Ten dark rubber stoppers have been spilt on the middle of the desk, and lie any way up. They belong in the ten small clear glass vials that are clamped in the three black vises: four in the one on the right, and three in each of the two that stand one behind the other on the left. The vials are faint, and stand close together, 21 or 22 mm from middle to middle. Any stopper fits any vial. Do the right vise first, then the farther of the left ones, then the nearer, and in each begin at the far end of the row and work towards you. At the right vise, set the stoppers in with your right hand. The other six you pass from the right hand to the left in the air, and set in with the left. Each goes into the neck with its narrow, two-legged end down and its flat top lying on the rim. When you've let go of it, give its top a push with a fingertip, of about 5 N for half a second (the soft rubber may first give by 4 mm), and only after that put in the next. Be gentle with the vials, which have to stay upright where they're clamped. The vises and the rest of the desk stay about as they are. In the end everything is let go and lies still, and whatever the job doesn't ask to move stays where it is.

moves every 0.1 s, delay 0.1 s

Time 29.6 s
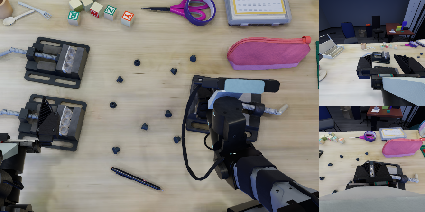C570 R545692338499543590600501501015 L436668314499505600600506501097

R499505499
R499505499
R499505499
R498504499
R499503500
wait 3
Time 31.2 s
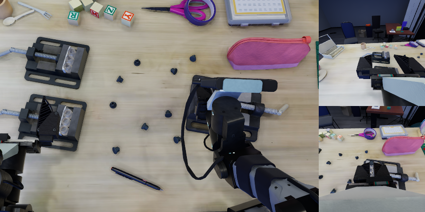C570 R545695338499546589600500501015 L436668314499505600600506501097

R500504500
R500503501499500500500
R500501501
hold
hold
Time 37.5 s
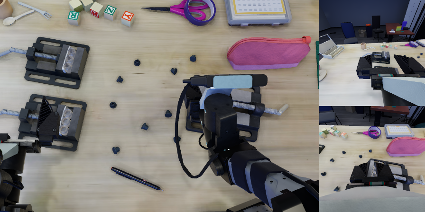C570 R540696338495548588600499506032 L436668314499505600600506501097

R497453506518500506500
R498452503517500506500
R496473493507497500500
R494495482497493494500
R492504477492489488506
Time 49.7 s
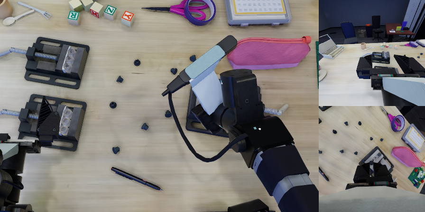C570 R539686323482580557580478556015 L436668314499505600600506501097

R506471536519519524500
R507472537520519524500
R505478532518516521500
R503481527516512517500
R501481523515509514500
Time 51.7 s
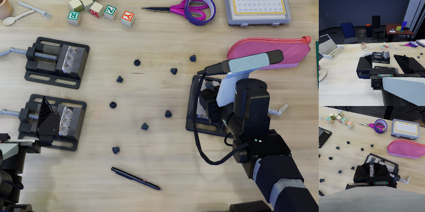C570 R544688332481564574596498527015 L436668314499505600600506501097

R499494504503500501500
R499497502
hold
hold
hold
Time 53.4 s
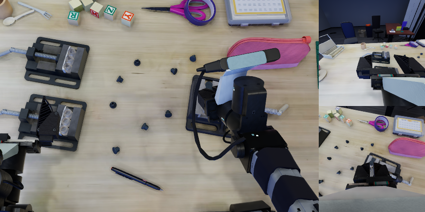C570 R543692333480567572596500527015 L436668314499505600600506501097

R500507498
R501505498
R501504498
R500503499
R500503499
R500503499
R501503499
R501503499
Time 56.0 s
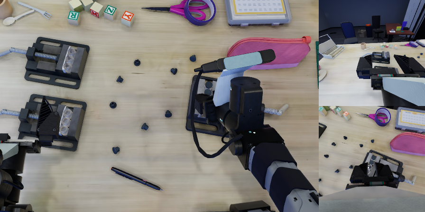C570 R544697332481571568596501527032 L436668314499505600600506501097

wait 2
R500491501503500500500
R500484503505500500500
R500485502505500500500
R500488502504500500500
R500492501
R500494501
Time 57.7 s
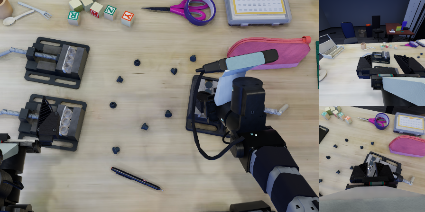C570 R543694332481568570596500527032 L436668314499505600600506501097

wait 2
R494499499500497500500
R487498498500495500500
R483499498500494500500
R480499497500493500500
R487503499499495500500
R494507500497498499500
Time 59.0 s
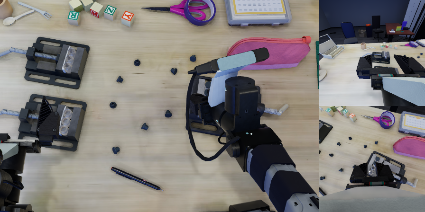C570 R539696331478571567595500531032 L436668314499505600600506501097

R499513495494499499500
R499513494494499499500
R499512495494499499500
R499510496495499499500
R499510497496499499500
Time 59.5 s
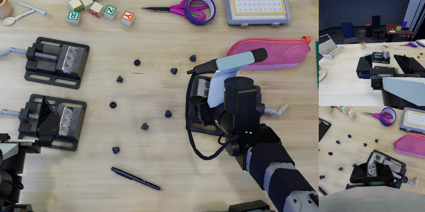C570 R540697330478572565595501531032 L436668314499505600600506501097

R499510497496499499500
R499510497496499499500
R499510497496499499500
R499509497497499499500
R499509497
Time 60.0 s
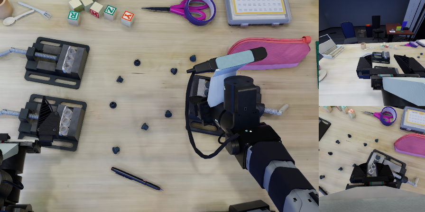C570 R540697330478573565595501531032 L436668314499505600600506501097

R499509496
R500513492495500499500
R502518487492500498500
R501518487492500499500
R501517487492500499500
R498503498500499500500
R496488509508499502500
R496477511512499502500
R496466514517499503500
R496459511518499503500
R497458507518499503500
R492475501508498500500
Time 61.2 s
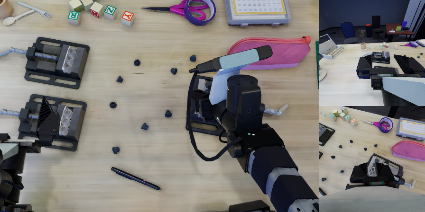C570 R539688333476564573595499531032 L436668314499505600600506501097

R488491496499496496500
R475498500491491491500
R467495506488488488500
R476497506491491490500
R476503503490490489500
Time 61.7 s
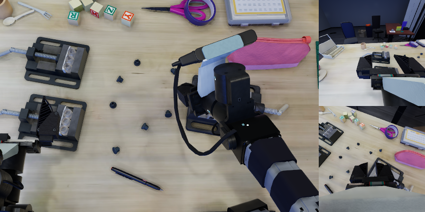C570 R529683334472569567591495542032 L436668314499505600600506501097

R475509500487489487500
R465511503484486485500
R462509504484484485500
R465513502483484484500
R468517499482484483500
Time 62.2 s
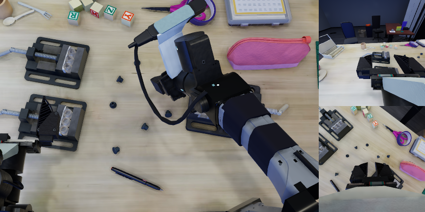C570 R512683339473583549579490561032 L436668314499505600600506501097

R469522497480484482500
R471524495480484481500
R473526493479483481500
R476528491479483481500
R478531492480484482500
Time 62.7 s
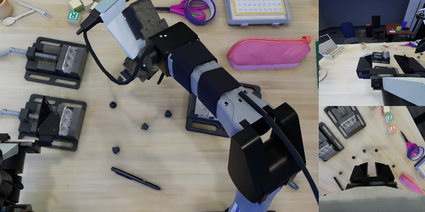C570 R494689344481594527562490578032 L436668314499505600600506501097

R481532492482485483500
R489528489485488485500
R495527488487490488500
R499525490490493490500
R499524493491494491500
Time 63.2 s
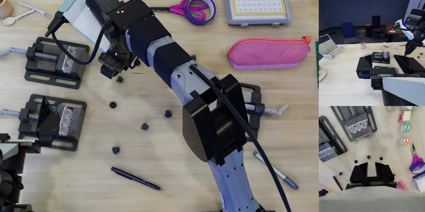C570 R485696347489598514549493587032 L436668314499505600600506501097

R499524493492495492500
R499522492493495493500
R501520490493496493500
R502517491494497494500
R503517491494497494500
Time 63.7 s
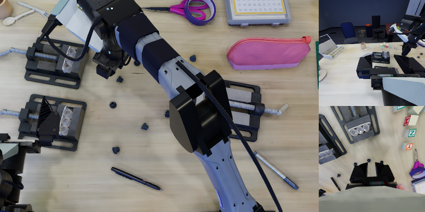C570 R481700349491599511545494589032 L436668314499505600600506501097

R505519490494498494500
R505521490494498494500
R505521490494498494500
R505518490494498494500
R505515490495498495500
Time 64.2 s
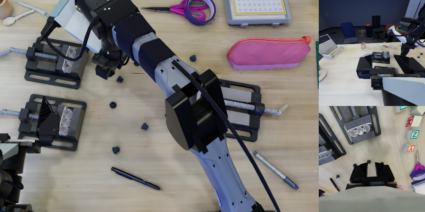C570 R481703349492599509544495590032 L436668314499505600600506501097

R505513490495498495500
R505512489495498495500
R505512489495499495500
R505513489495499495500
R505512490496499496500
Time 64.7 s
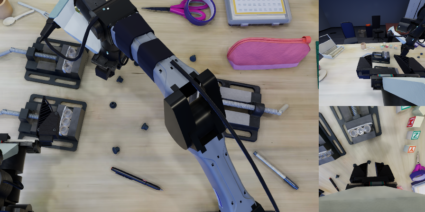C570 R481704349493599508543495590032 L436668314499505600600505501097

R505508493497500497500
R504504496
R504504497
R503504498
R502503498
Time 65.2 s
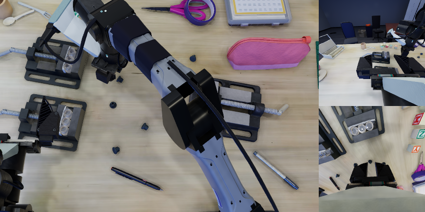C570 R482705347496600506542496591032 L436668314499505600600505501097

R502503499
R501502499
hold
hold
hold
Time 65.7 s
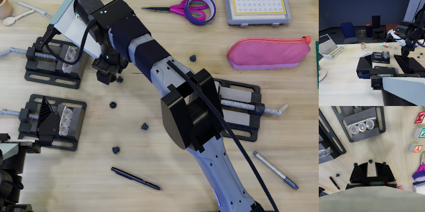C570 R483706346497600505542497591032 L436668314499505600600505501097

hold
R501505499499500499500
R503509498498500499500
R503510498
R503510498498500499500
R501509500499500499500
R501508501499500499500
R501507502
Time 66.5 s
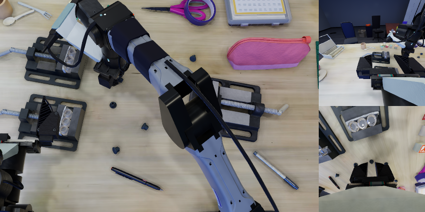C570 R484710345500600501542499591032 L436668314499505600600505501097

R500507502
R500506503500500500500
R499504503
R499503504
R498501504
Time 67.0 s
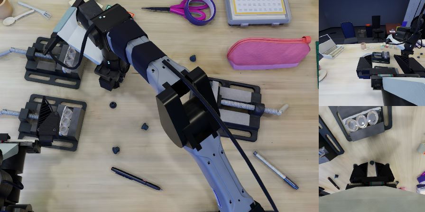C570 R485713344501600499542500591032 L436668314499505600600505501097

R498499505
R498498505
R498498505
R498498504
R498498504
R498498504
R498499504
R497498503
R498498503
R498499502
R498499503
R498498502
R498499502
R499499501
hold
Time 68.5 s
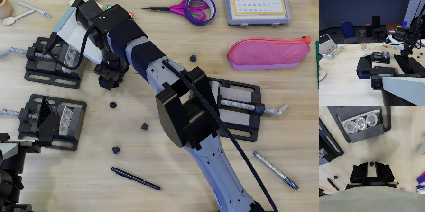C570 R484713345500600501542499591032 L436668314499505600600505501097

hold
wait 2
R501499499499500500478
R501499499499500500478
R500499499499500500489
hold
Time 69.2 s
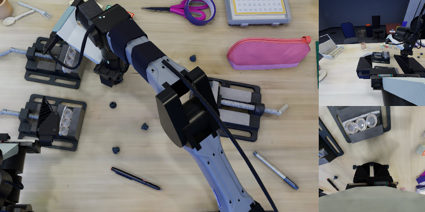C570 R483713345500600501541499591015 L436668314499505600600505501097

R501501498
R503502497
R503503496498500498506
R503502496
R502501497
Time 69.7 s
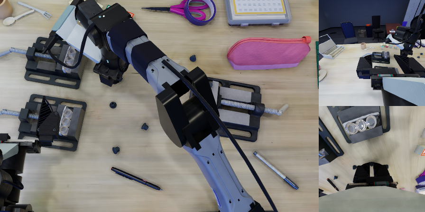C570 R483713345500600501541499591015 L436668314499505600600505501097

hold
hold
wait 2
R497490509506504504500
R495480517512507507500
R502473513516511509500
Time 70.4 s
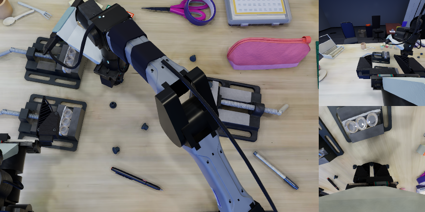C570 R484713345500600501542499591015 L436668314499505600600505501097

R508465509519516510500
R514459508522519512500
R512453514526521514500
R511453519528522516500
R513456520528522516500
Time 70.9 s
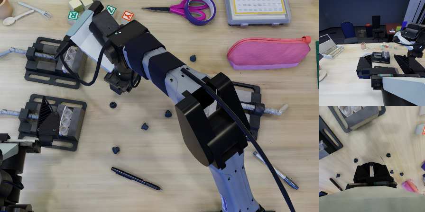C570 R492706339496599515557489582015 L436668314499505600600505501097

R515460519528523516500
R517462517528523515500
R517461517528523515500
R517459517528523516500
R518459517529523516500
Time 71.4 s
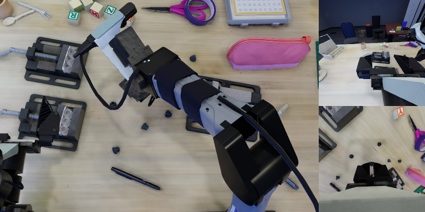C570 R502700337494593537575480563015 L436668314499505600600505501097

R519459515529523516500
R521460514529523516500
R521460513529523516500
R521460512530522517500
R521460511530522517500
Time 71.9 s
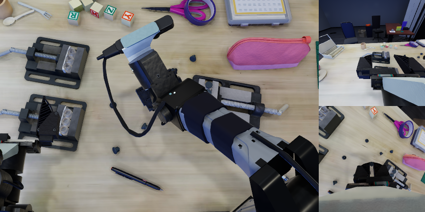C570 R512695335496583556588476542015 L436668314499505600600505501097

R523460510530523517500
R522459509530523517500
R522460507531522517500
R522460505531522518500
R524461504531522518500
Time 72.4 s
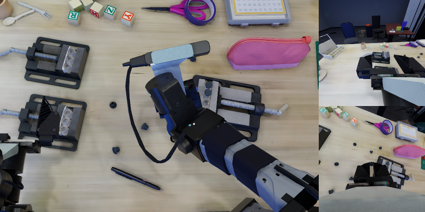C570 R524690333505566575597479512015 L436668314499505600600505501097

R525461504531522518500
R526462503532522519500
R527463501532522519500
R526465500532521520500
R525466499532521521500
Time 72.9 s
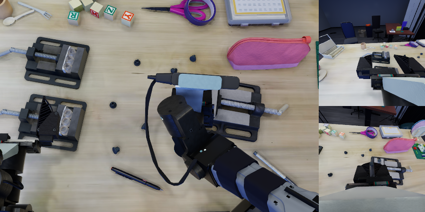C570 R534687331517547586598489487015 L436668314499505600600505501097

R523472498529518519500
R520477498525515517500
R517481498522512515500
R511481499519509513500
R508486500515507510500
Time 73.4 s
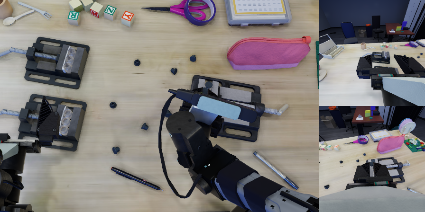C570 R541686329526534590596501472015 L436668314499505600600505501097

R506489500512505509500
R505492499510504507500
R505494497508504507500
R506495497508504506500
R506496497508504506500
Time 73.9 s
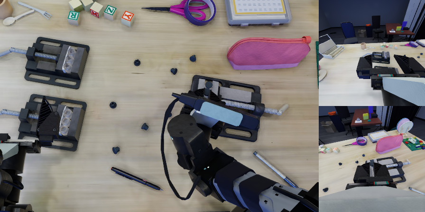C570 R542687329528532591595503470015 L436668314499505600600505501097

R505496497507504505500
R504492498508503506500
R503489499509503507500
R503488499509503507500
R503489499508503506500
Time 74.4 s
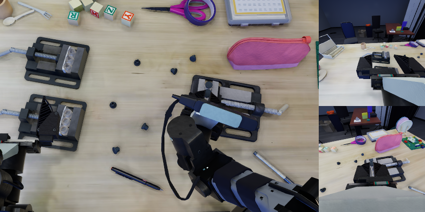C570 R543689329529532590595502469015 L436668314499505600600505501097

R503489498508503506500
R502489499507502506500
R500489501507501505500
R499489502506501505500
R499491502504500503500
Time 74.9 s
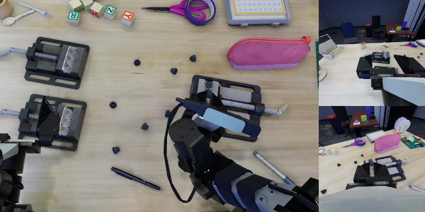C570 R544688328530529591594507467015 L436668314499505600600505501097

R499495501
R499498500
hold
R500503499
R500503499
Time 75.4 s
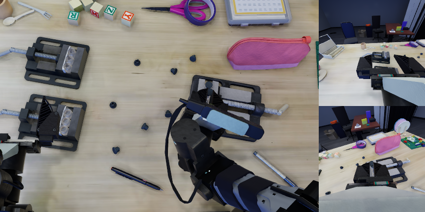C570 R544686329529527592594511467015 L436668314499505600600505501097

R500503500
R500502500
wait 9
R499506499498500499500
R500510498497500498500
R501514498495500497500
R501515497495500496500
R501515497495500497500
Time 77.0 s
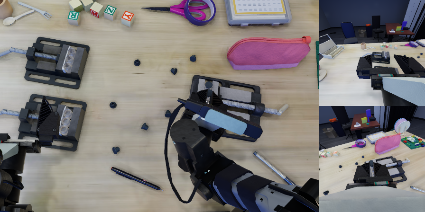C570 R544688328530528591594508467015 L436668314499505600600505501097

R500514497495500497500
R500514497495500497500
R500514498496500497500
R499512498496500497500
R499509499
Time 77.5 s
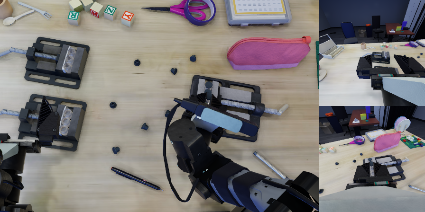C570 R544692328531532590594502467015 L436668314499505600600505501097

R499504499
R498504500
R499503500
R499503500
R498502500
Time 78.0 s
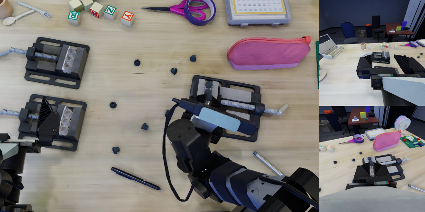C570 R544692328531532589594501467015 L436668314499505600600505501097

R498501500
hold
hold
hold
hold
